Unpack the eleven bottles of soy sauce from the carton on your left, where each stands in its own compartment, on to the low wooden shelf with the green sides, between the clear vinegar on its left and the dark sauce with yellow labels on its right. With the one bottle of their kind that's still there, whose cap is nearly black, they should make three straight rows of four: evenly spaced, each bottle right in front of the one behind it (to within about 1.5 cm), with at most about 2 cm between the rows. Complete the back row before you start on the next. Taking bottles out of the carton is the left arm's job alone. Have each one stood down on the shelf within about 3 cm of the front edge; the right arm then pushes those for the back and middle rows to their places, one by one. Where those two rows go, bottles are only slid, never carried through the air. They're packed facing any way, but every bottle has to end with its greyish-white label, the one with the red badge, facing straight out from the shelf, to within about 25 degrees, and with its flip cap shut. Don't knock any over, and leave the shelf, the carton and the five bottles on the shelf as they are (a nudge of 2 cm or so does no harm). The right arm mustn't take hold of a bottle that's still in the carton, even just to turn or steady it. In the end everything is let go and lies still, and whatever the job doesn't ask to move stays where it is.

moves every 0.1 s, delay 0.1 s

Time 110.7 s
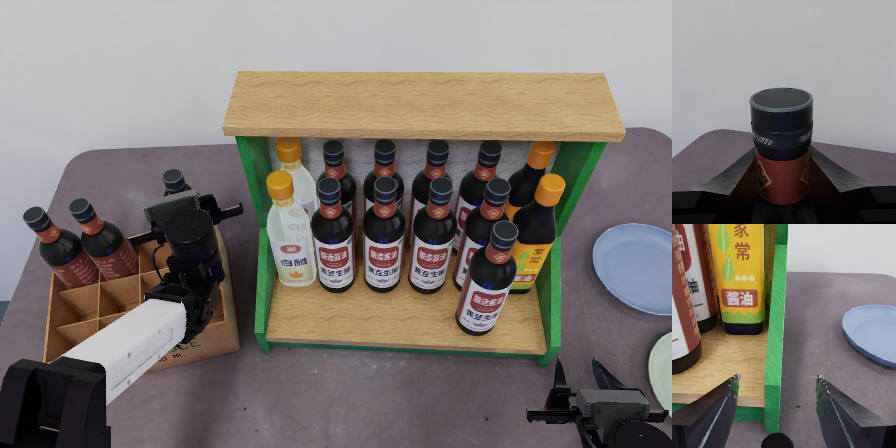C553 R580683325502526596600500498047 L429655391460510591592507539028

L498418497514499498490
L498434497513499498490
L499451497512500498490
L499458496513500498490
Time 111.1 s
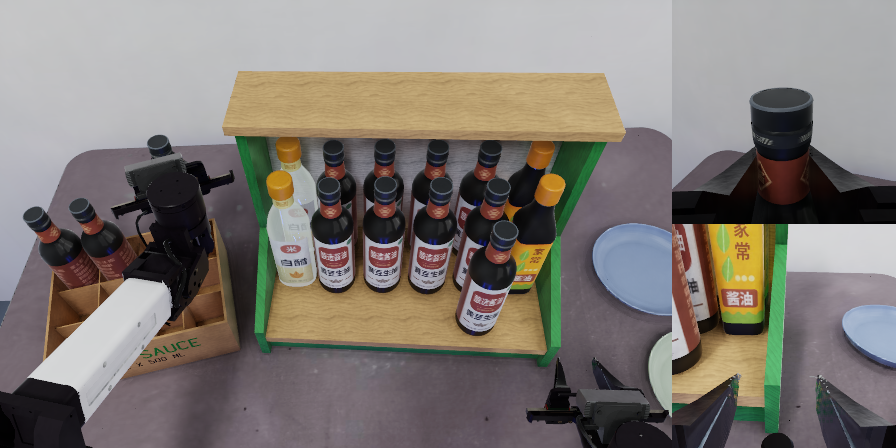C553 R580683325502526596600500498047 L429643391460511591592507540028

L499457496515500498490
L499454497516500498490
L499454497516500498490
L499454497516500498490
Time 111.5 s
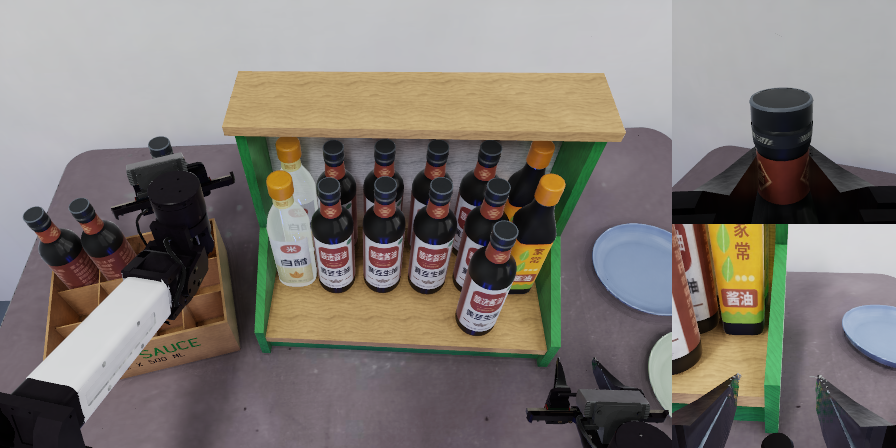C553 R580683325502526596600500498047 L429643391460512591592508539028

L499458497516500497490
L499468498513500498490
L500482499508500498490
L500493500503500499490
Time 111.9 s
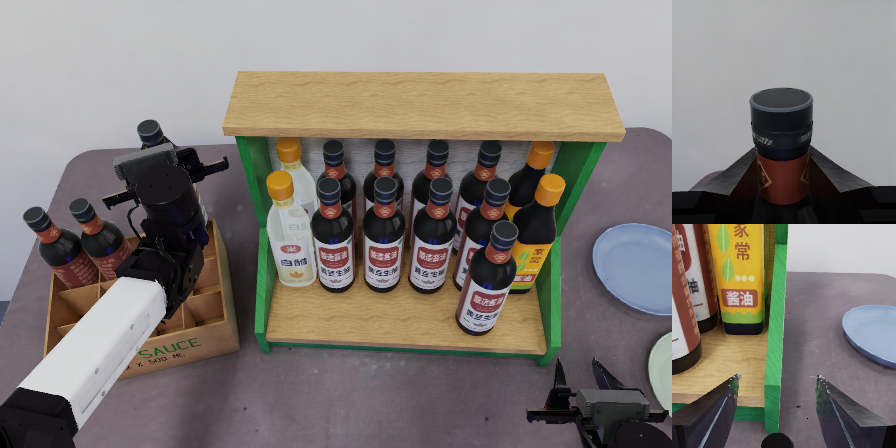C553 R580683325502526596600500498047 L429633390460501592592501540028

L500498500
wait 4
L501498500
L502498499
L506496491500503500490
L511493483500506500490
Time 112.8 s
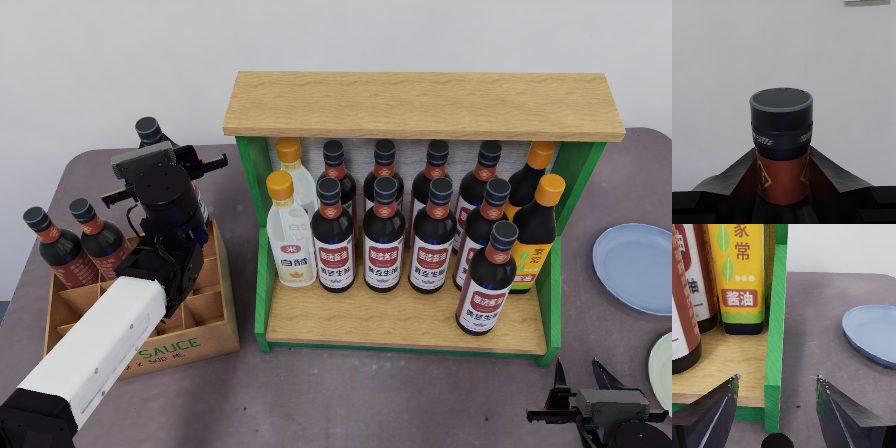C553 R580683325502526596600500498047 L429631390460500592592500540028

L521489468499511500490
L530489459498516501490
L540492454497520501490
L546495454497523501490
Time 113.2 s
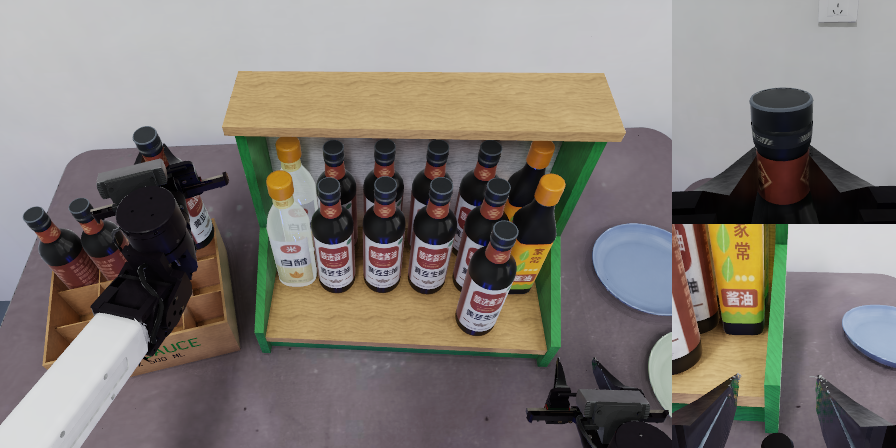C553 R580683325502526596600500498047 L437624374475499597597499525028

L554503458496527502490
L559509463496529502490
L564514467496531502490
L566516468497532502490
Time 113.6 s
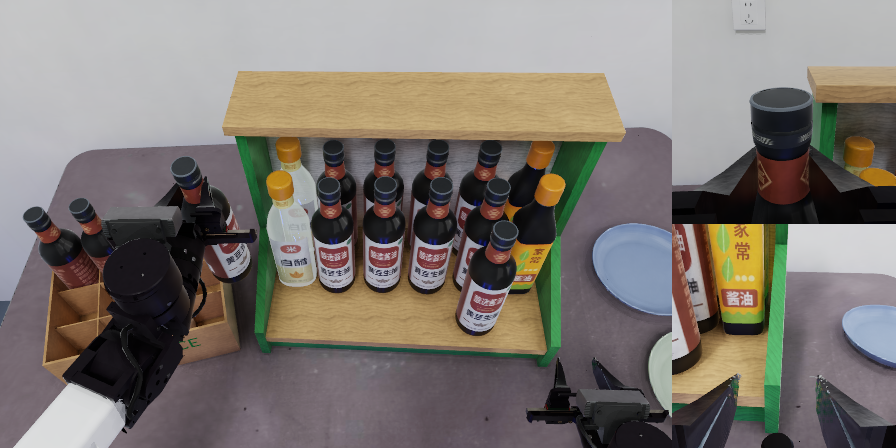C553 R580683325502526596600500498047 L458623357510500599599499490028

L566515469498532502490
L566514469498532502490
L567514477499531502490
L568516485499530502490
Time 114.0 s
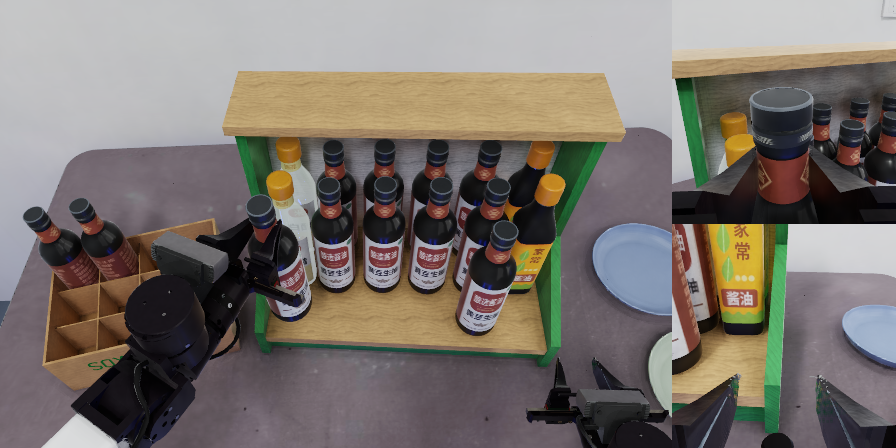C553 R580683325502526596600500498047 L482627345549503587587499451028

L569518498500529502490
L569517505501529502490
L569512509503529500490
L568509509503529500490
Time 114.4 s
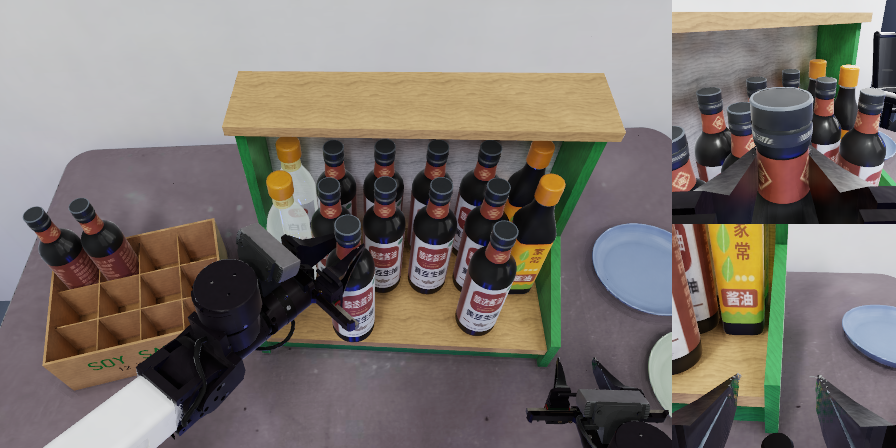C553 R580683325502526596600500498047 L508636346577507564564499423028

L563510510503528500490
L558512509502526501490
L543515507502519501490
L530516504501513501490
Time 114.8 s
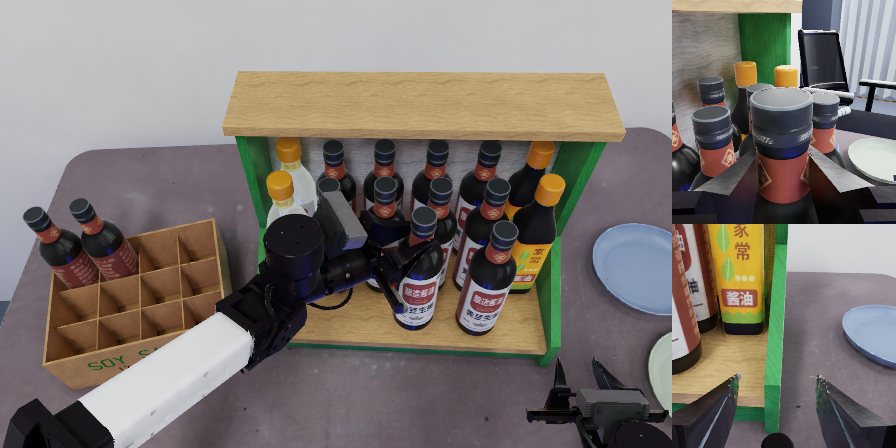C553 R580683325502526596600500498047 L529640351592506538538500408028

L516515501501508501490
L508513499501505500490
L504512498501503500490
L502513497
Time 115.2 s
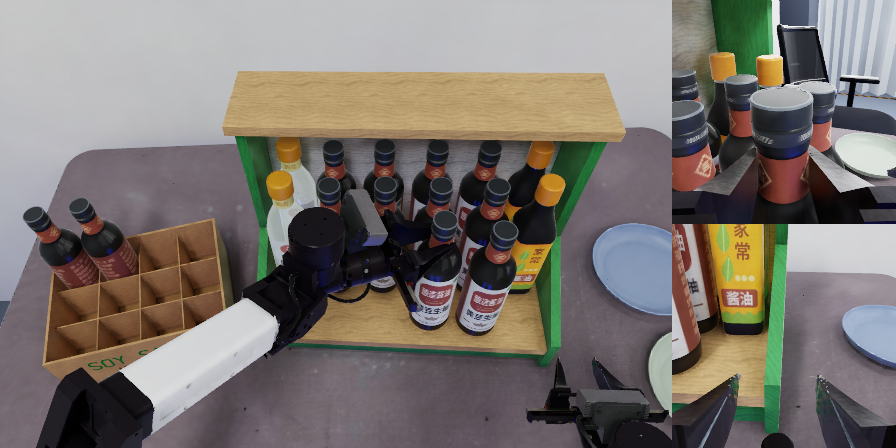C553 R580683325502526596600500498047 L533644352594505533533501406028

L502516497
L502517498
L502513498
L502508498
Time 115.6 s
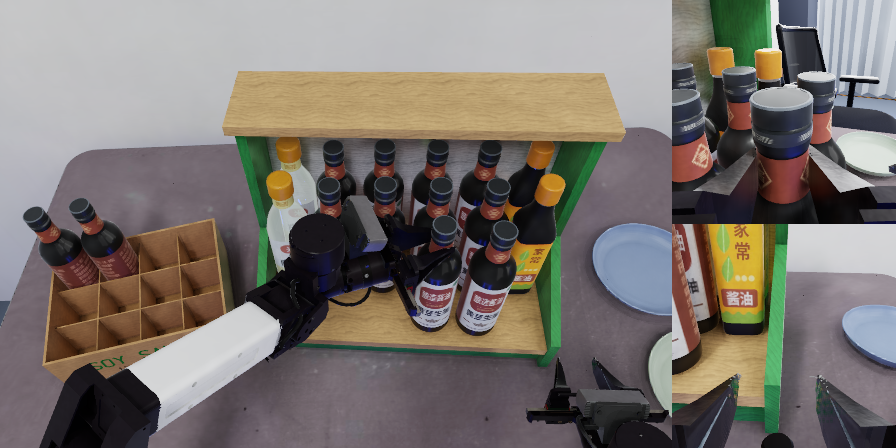C553 R580683325502526596600500498047 L533647352594506533533500406028

L501506497
L501506497
L501507497
L501507497
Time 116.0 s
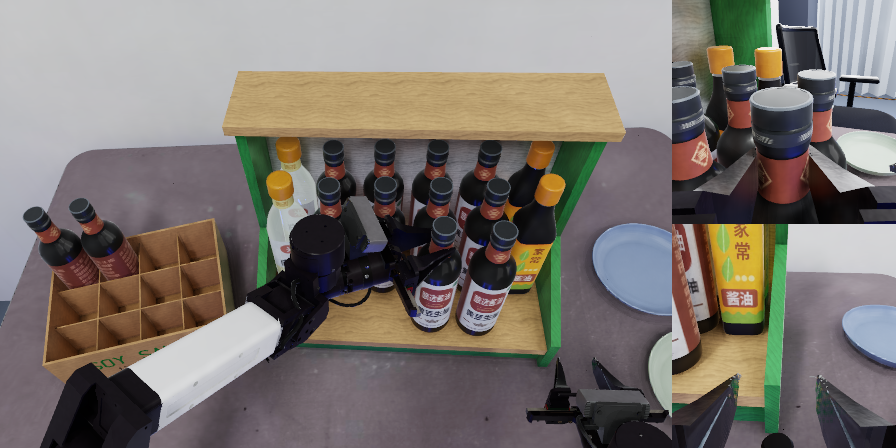C553 R580683325502526596600500498047 L533647352594505533533501406028

L501506498
L501504499
L501502499
hold
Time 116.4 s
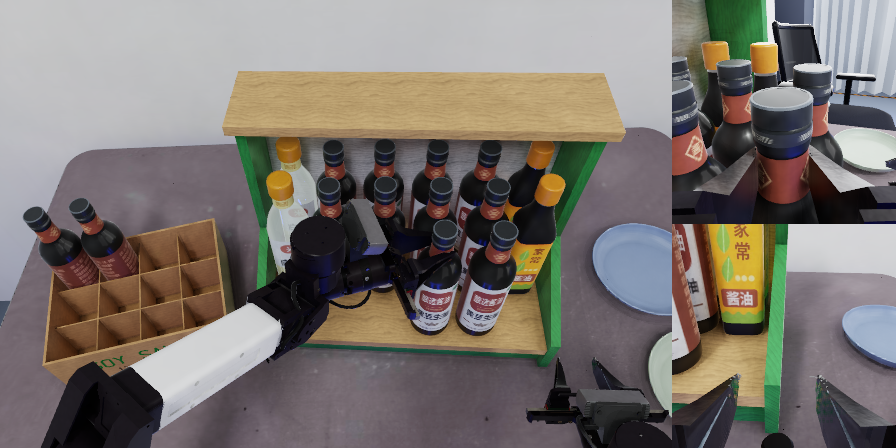C553 R580683325502526596600500498047 L533648352595506532532501405028

hold
hold
L500502500500500500519
L500504500500500500519
L499506500499500501513
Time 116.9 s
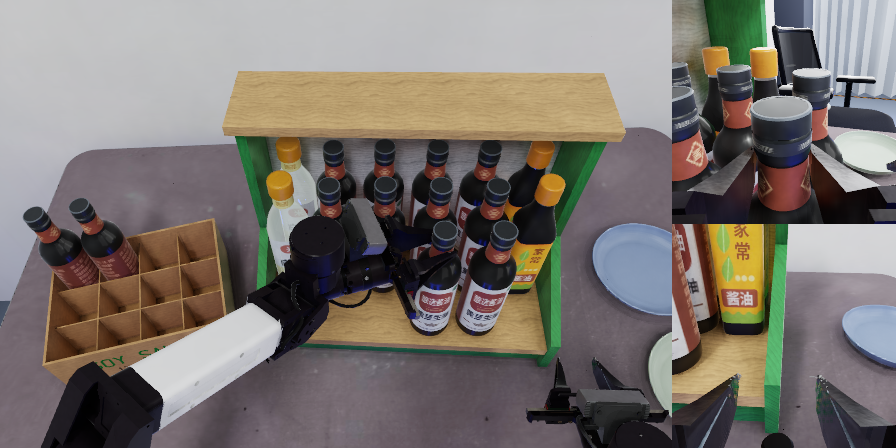C553 R580683325502526596600500498047 L533639351595496531531508405044

L499534501489500508500
L486545498486499509500
L472544494486499507500
L452540493487493505500
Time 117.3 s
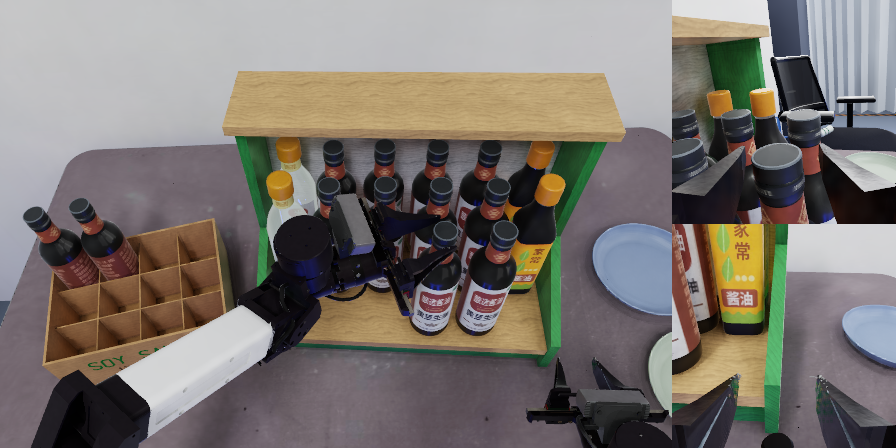C553 R580683325502526596600500498047 L527639349595493531531510405046

L440539492486487503500
L435540501486474503500
L434542510485464503500
L432545518485458504500
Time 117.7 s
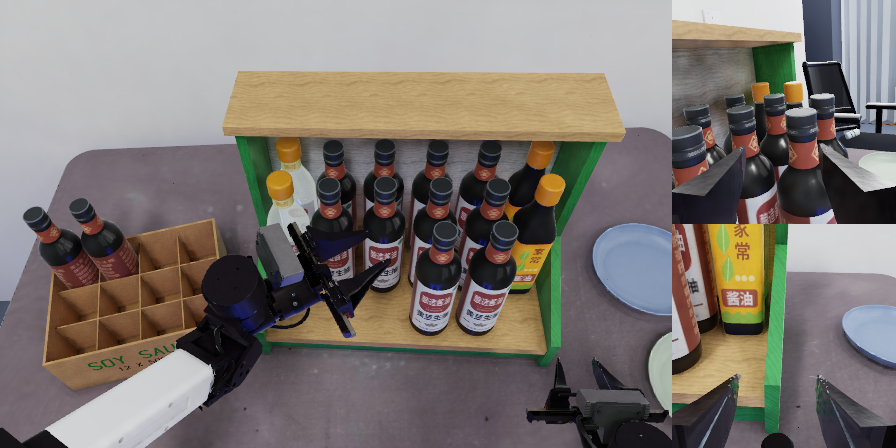C553 R580683325502526596600500498047 L504639346583488554555506417046

L429548521484456504500
L426550523484455504500
L423552524484455503500
L422553523484455503500
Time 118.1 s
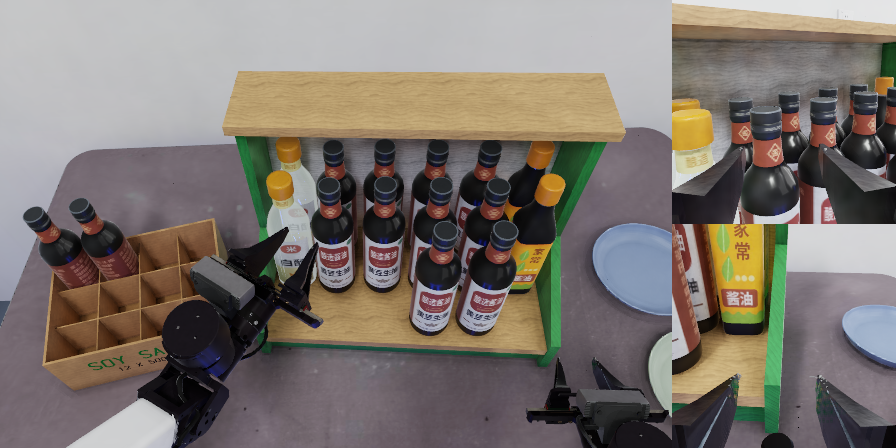C553 R580683325502526596600500498047 L477642354542487590591500458046

L422552521485455503500
L423551520485455503500
L425552518485455503500
L429549517485455503500
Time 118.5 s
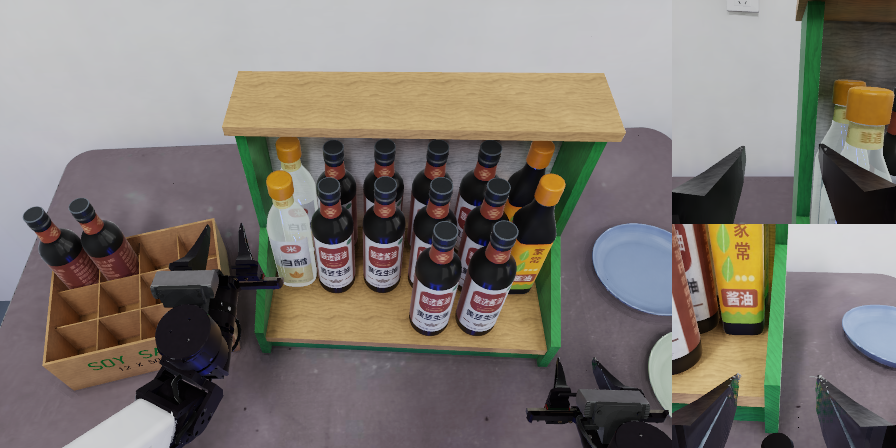C553 R580683325502526596600500498047 L450647362487489599599494512046

L431547515485455502500
L435545512485455502500
L439544510485456502500
L446542507484456502500
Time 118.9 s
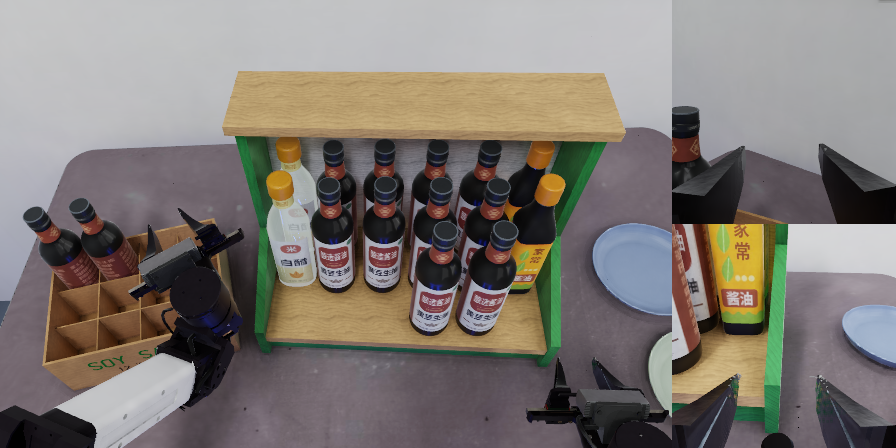C553 R580683325502526596600500498047 L426652370436493577577488563046

L452541505483456502500
L463538501483463502500
L471535498483471502500
L484529497483482502500
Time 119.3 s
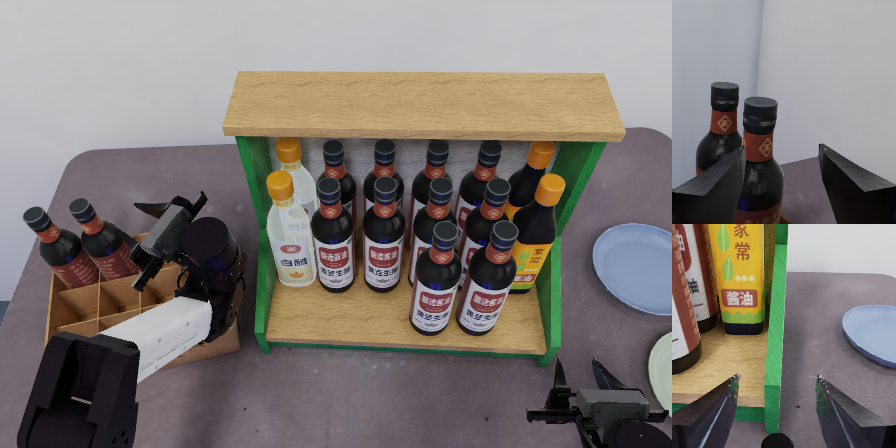C553 R580683325502526596600500498047 L412657374408497540540486591046

L493527497483491503500
L498526497483496503500
L498526498483497503500
L499525498483498503500
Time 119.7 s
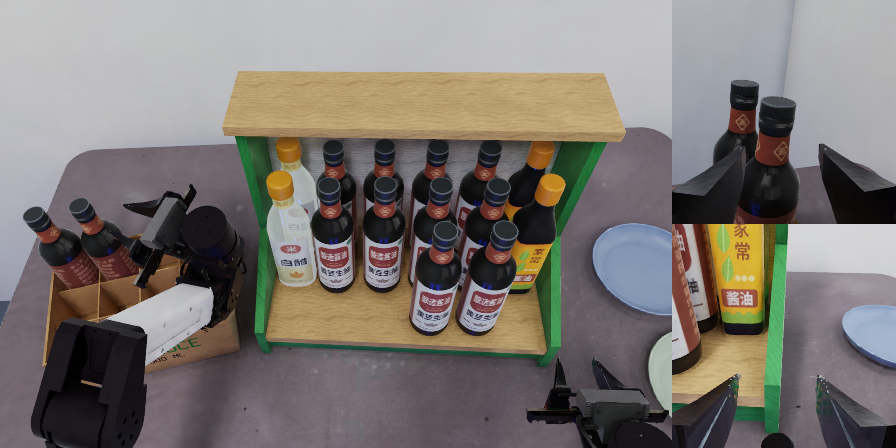C553 R580683325502526596600500498047 L410657373406498534534486593046

L499525497483498503500
L499521498486499503500
L499513499490499502500
L499507499493499502500
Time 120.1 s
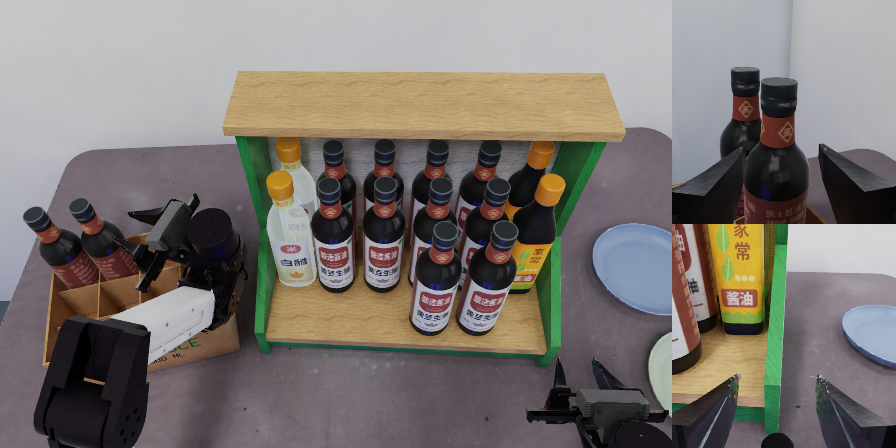C553 R580683325502526596600500498047 L410662373406500534534497594046

L500504500495500501500
L500502500
hold
hold
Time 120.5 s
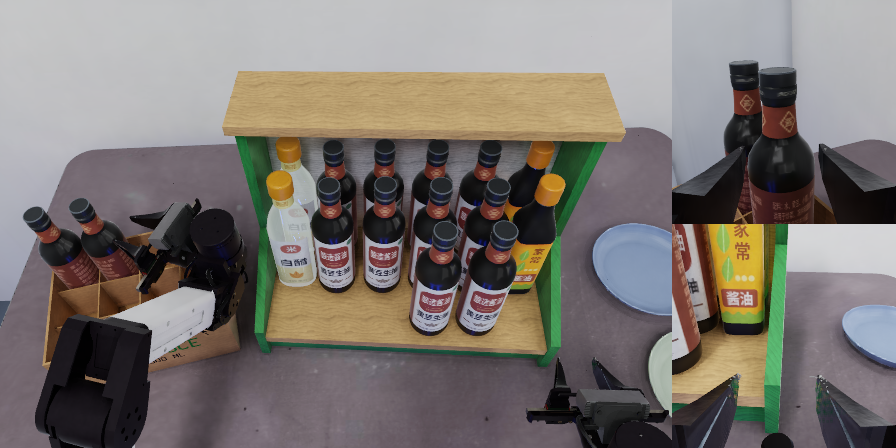C553 R580683325502526596600500498047 L410664373406500533533502594046

hold
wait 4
L497500501500499500500
L494500502
L482500508500495500500
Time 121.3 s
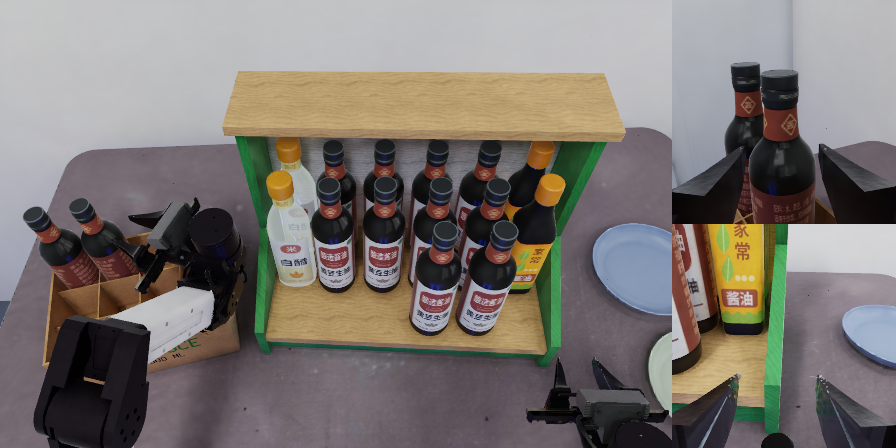C553 R580683325502526596600500498047 L409663373405500532532501595046

L472502513500493500500
L467503513499492500500
L469503512499493500500
L478503509499495500500
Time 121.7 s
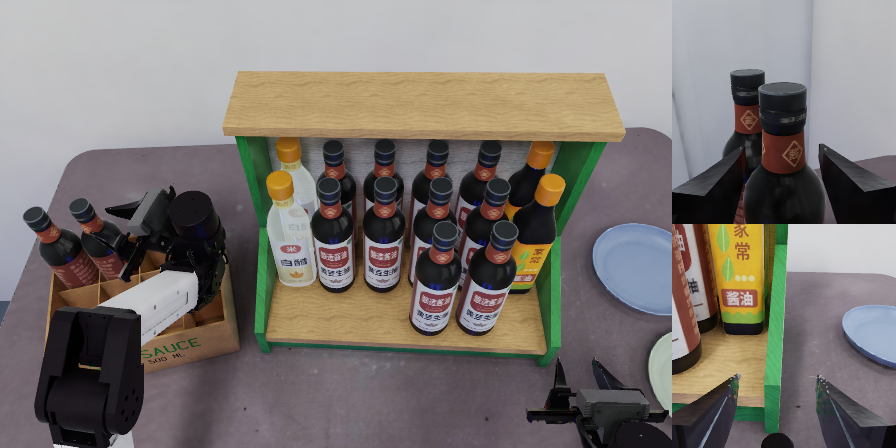C553 R580683325502526596600500498047 L397663378402500522522500598046

L484504506499497500500
L493503504499499500464
L498502503499500500464
L501502503499501500478
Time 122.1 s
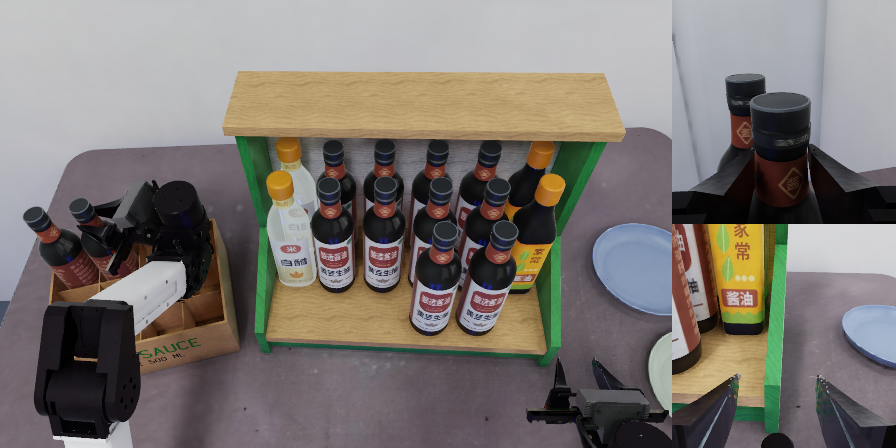C553 R580683325502526596600500498047 L393663378402500518518500598028

L501503503499501500482
L501502503499501500482
L501502503499501500482
L501502503499504500490
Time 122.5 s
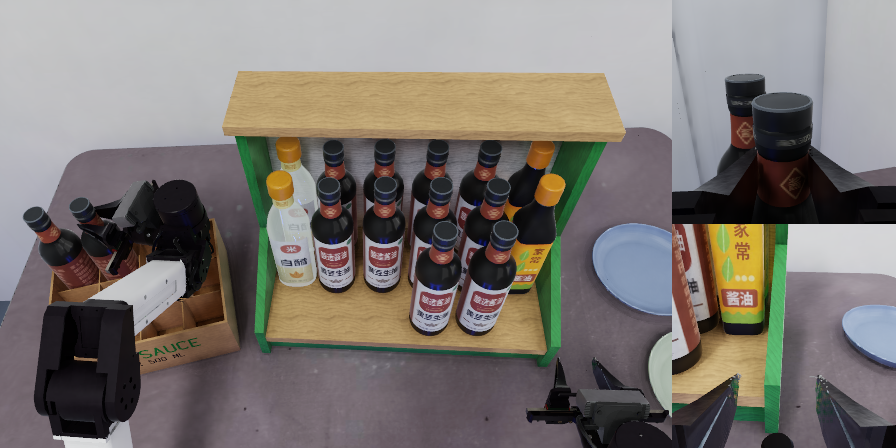C553 R580683325502526596600500498047 L393663379402500518518500598028

L501502503500507500490
L502502504500518500490
L502502505499527501490
L503502507499532501490
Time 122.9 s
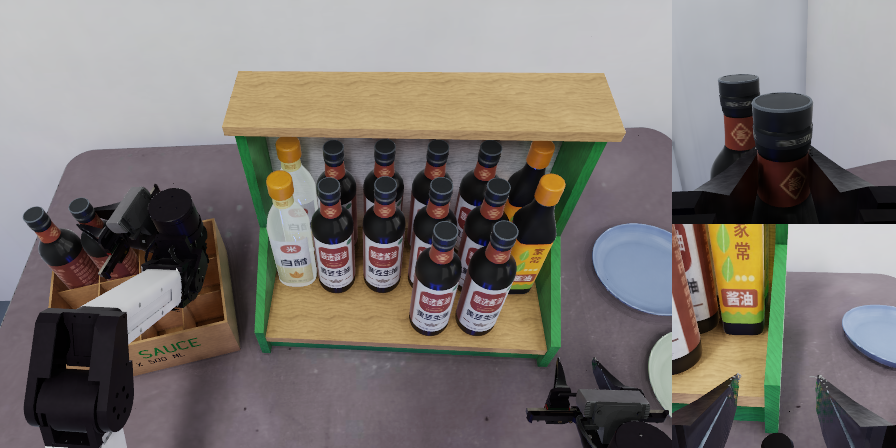C553 R580683325502526596600500498047 L393663379407500537537500593028

L502502506499532501490
L503502506499533500490
L504502506499533500490
L506502506499534500490
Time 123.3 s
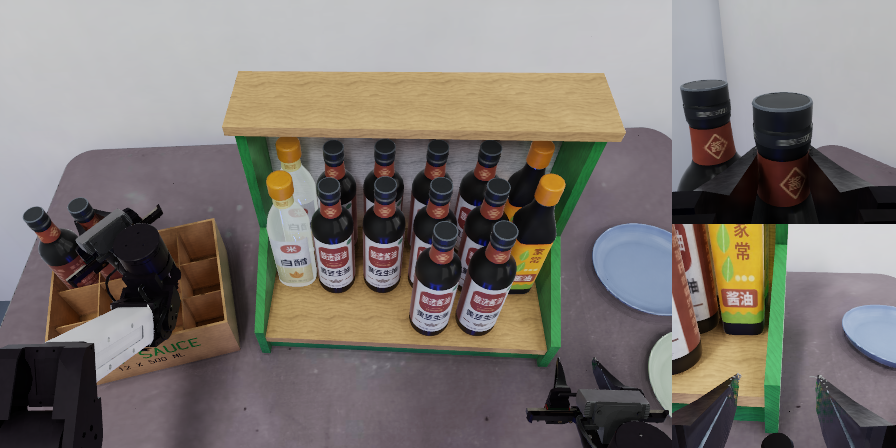C553 R580683325502526596600500498047 L393663380429500570570500571028

L507502506499535500490
L508502505499535500490
L509502504500535500490
L509502503500535500490
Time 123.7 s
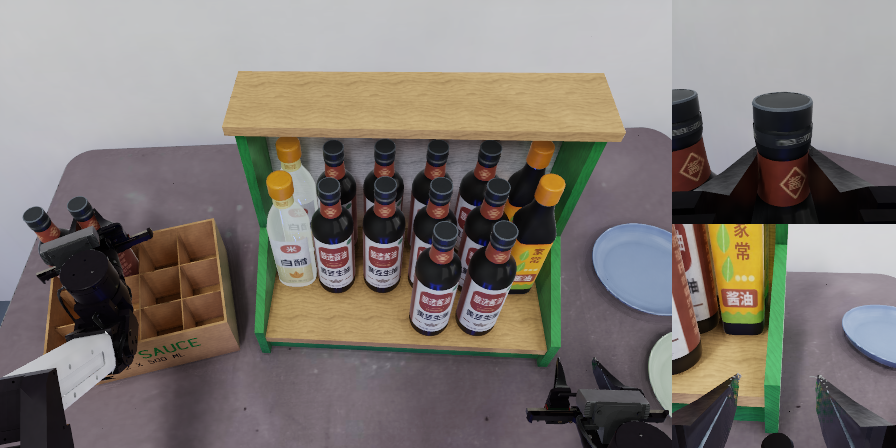C553 R580683325502526596600500498047 L393663381464500593593500536028

L510502502499535500490
L510502501499533500490
L510502501499533500490
L510502500499525500490
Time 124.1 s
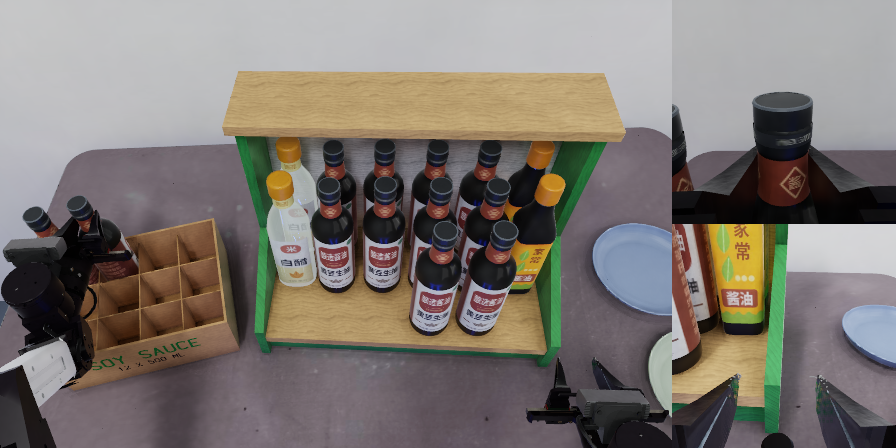C553 R580683325502526596600500498047 L394663382505500600600499495028

L509502499499517500490
L507502499499508499519
L507502500499505499519
L505502500500503500514
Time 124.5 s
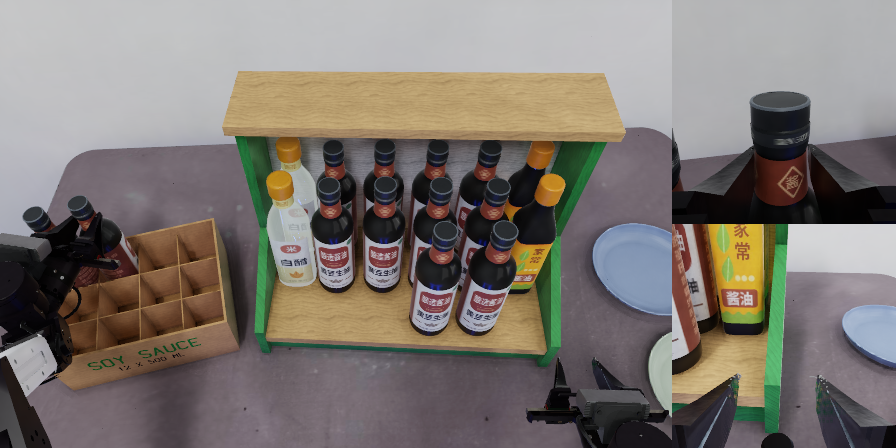C553 R580683325502526596600500498047 L396664381519501598598498481044

hold
L500497500501495501500
L499497500501491501500
L497496500501481501500
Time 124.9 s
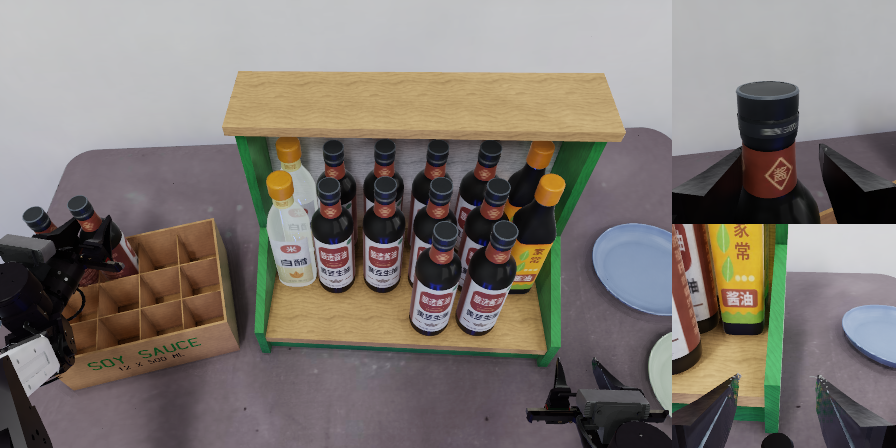C553 R580683325502526596600500498047 L397665381515501599599498485046

L496496500501474501500
L495496499501469501500
L494496498501468501500
L493496497501467501500
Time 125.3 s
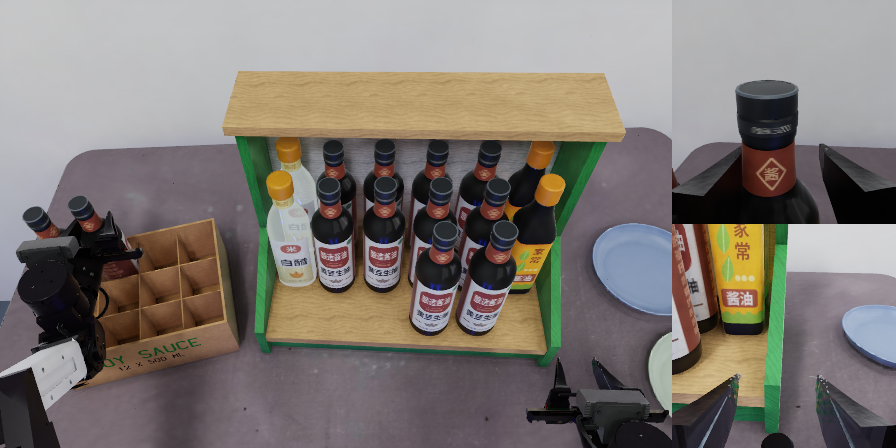C553 R580683325502526596600500498047 L396665382479502598598499521046

L493496496501467501500
L493496496501467501500
L493498496500467501500
L493499495500466501500
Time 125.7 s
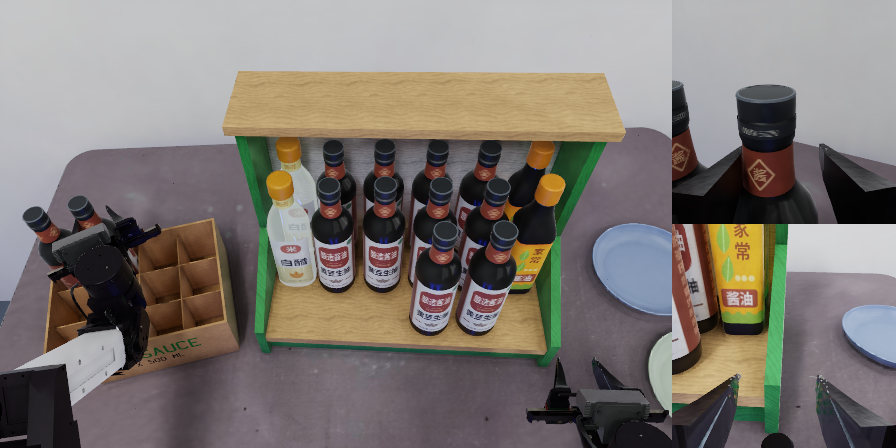C553 R580683325502526596600500498047 L395664382442501581581499558046

L494499494499466501500
L494500493499467501500
L495500492499467500500
L496501492499474500500
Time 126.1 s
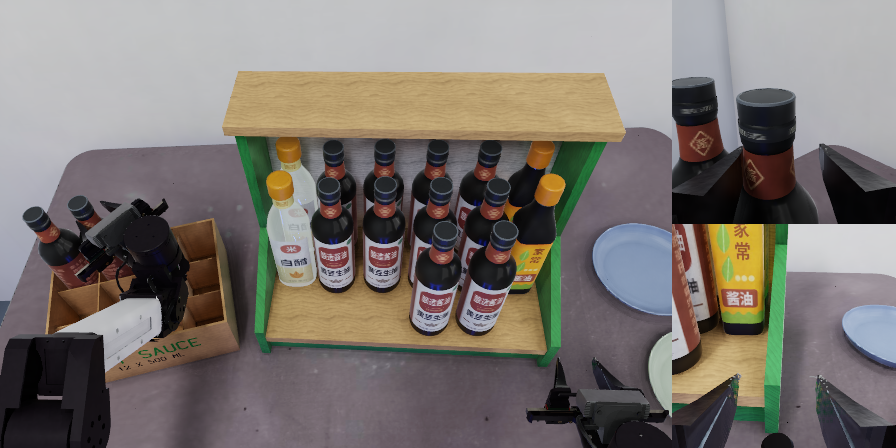C553 R580683325502526596600500498047 L394663382414500552552500586046

L497501493499481500500
L497501495499489500463
L499501496498495500463
L500501498499499500477
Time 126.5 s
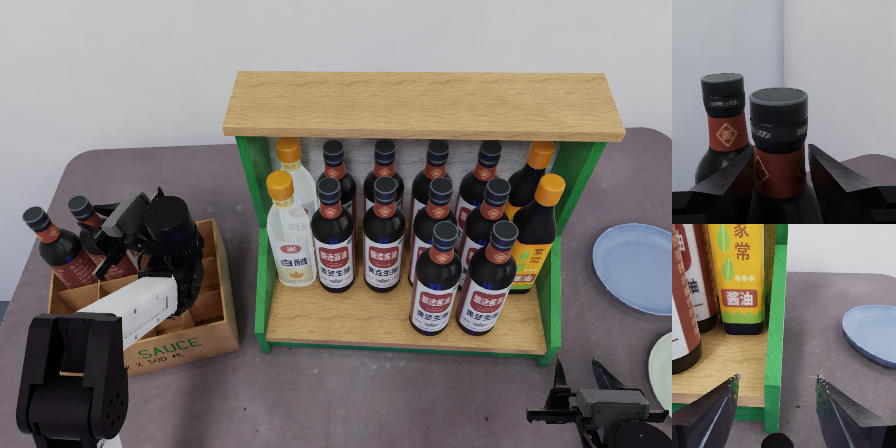C553 R580683325502526596600500498047 L393663380407500536536500593028

L501501500499500500482
L501500500499500500482
L501501500499500500483
L501496500500500500490
L500492500501500500490
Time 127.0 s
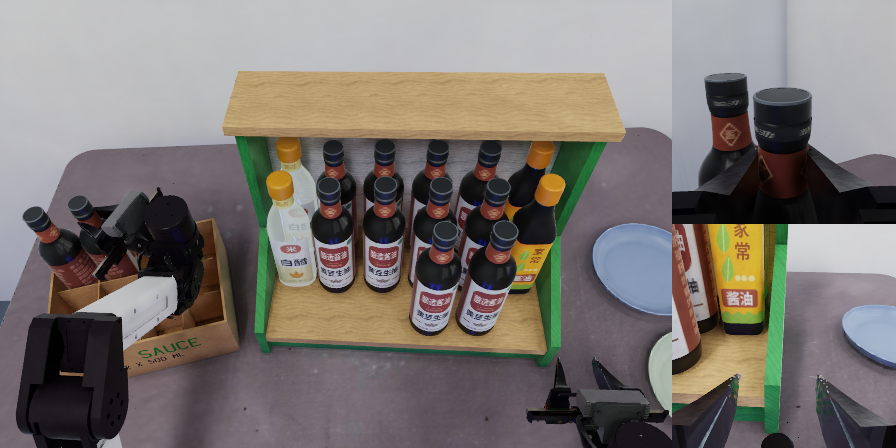C553 R580683325502526596600500498047 L393663380407501536536500593028

L500477500503500500490
L500461500505500501490
L500444499505499501490
L499427497509498500490
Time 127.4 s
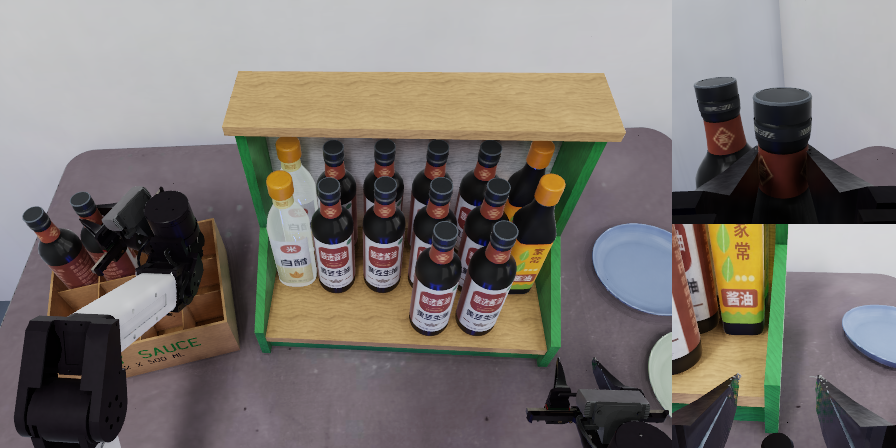C553 R580683325502526596600500498047 L394661381408503538538507592028

L498419495510498500490
L498423493510498500490
L498441493508498500490
L498454493507498500490
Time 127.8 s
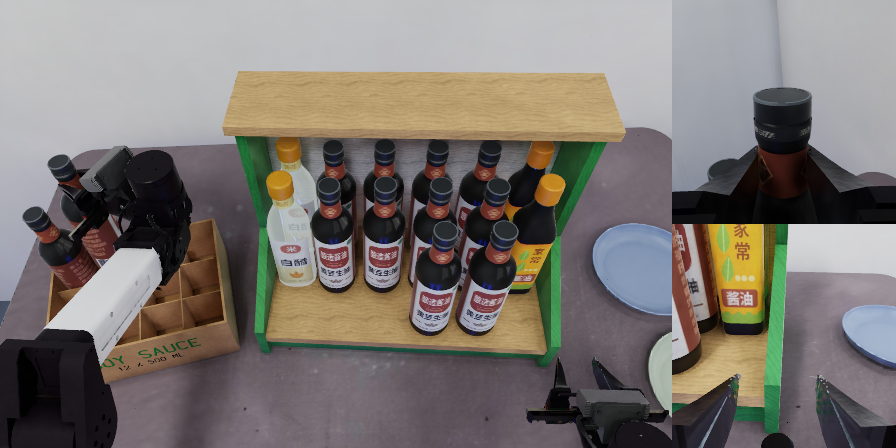C553 R580683325502526596600500498047 L394640382408502538538506592028

L498465493508498500490
L498470493510498500490
L498471492511498500490
L498471492512498500490
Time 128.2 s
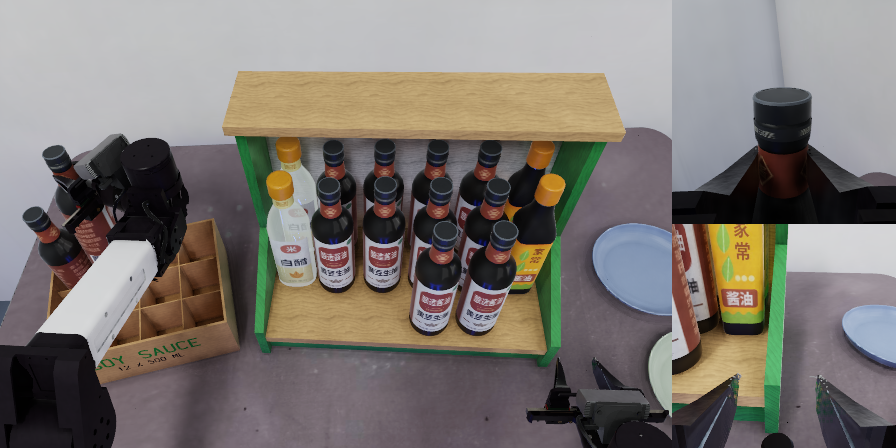C553 R580683325502526596600500498047 L394639382408503538538509592028

L498471492512498500490
L498471492512498500490
L498475493510498499490
L499485496507499499490
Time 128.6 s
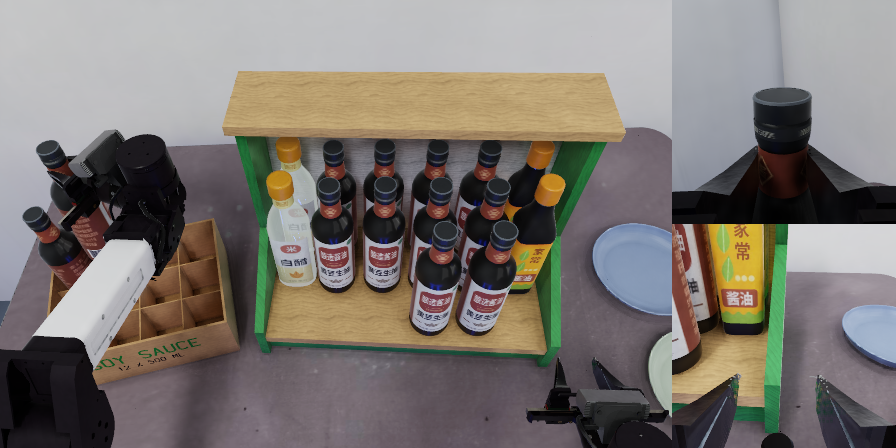C553 R580683325502526596600500498047 L394634381407501537537504593028

L499495499
hold
hold
hold
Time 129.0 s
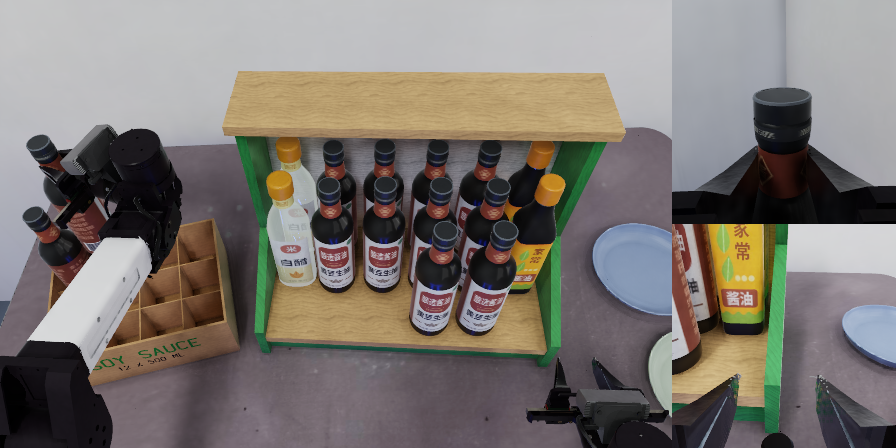C553 R580683325502526596600500498047 L393631380407500536536500593028

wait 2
L501501500
L502500500
L510499496499506501490
L517497492499511501490
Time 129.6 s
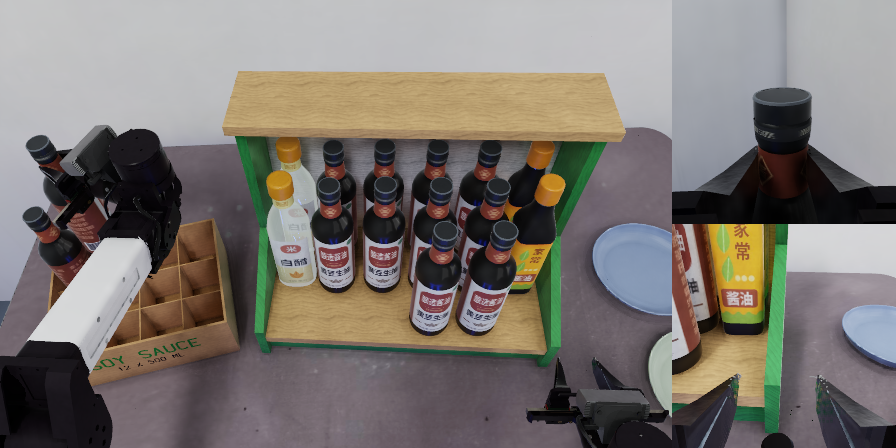C553 R580683325502526596600500498047 L394632380408500538538500592028

L533492484499521501490
L545488479501529500490
L556488475502534500490
L562491474502537500490
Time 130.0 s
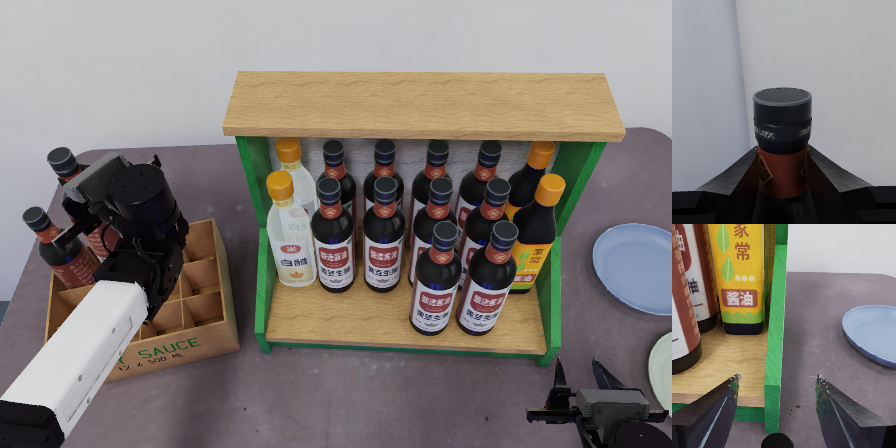C553 R580683325502526596600500498047 L409630370425501566566501575028

L564494473501538500490
L564493473501538500490
L565492474502538500490
L566491474503538500490
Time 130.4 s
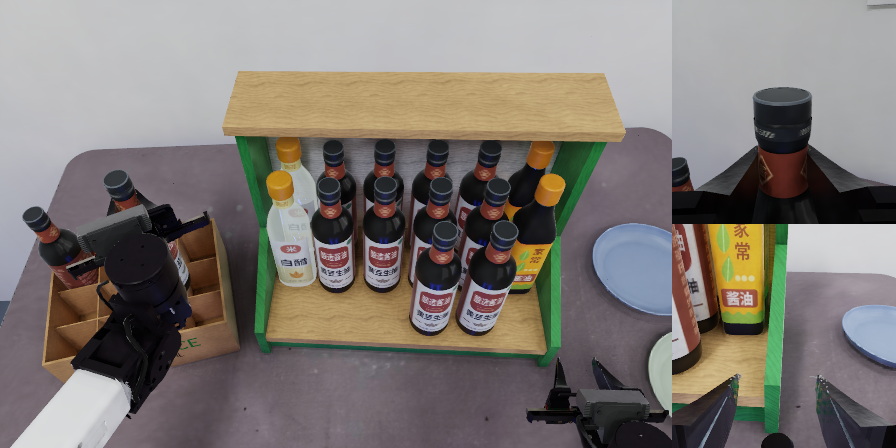C553 R580683325502526596600500498047 L429629360460503592592502540028

L568492480503538500490
L568493486503538499490
L570494492504538499490
L572495495505539498490
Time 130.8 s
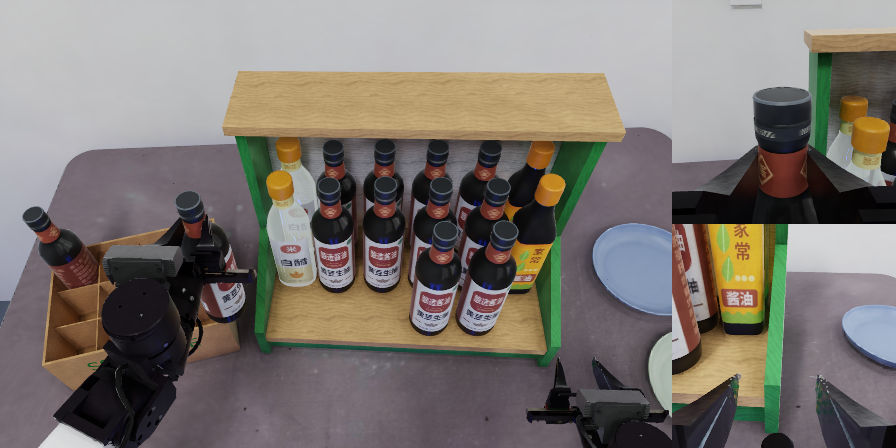C553 R580683325502526596600500498047 L458631351514506599599501486028

L573493497506539498490
L573490498507539497490
L572487498508539496490
L570484498509539495490
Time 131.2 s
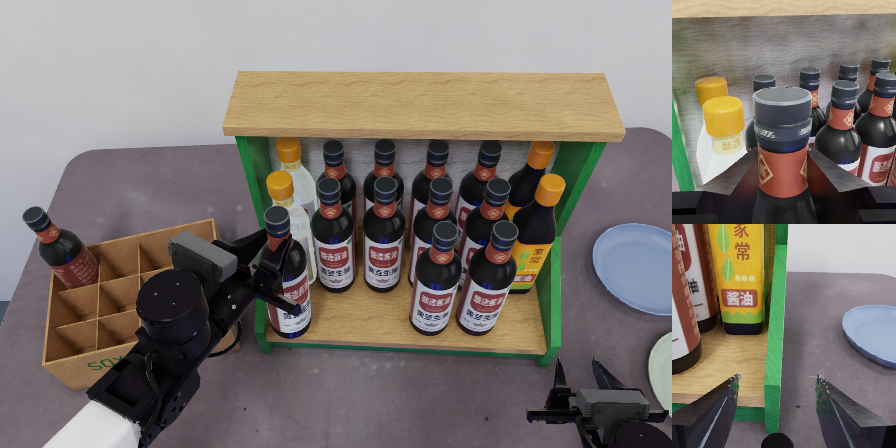C553 R580683325502526596600500498047 L484639351560510580580497440028

L566487499510538495490
L562493501510537495490
L549498502510531496490
L537501501509525496490
